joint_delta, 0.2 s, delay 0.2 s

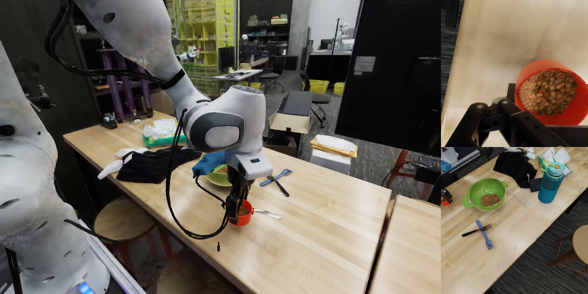R joints -24 -1 -7 -151 1 148 45, 360 -217 52, -4 3 -100, 97 24 -3, 73. Camera -27 -459 497, 70 54 -46, 60 -80 -2

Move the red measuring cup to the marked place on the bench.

R495505494465497562478460
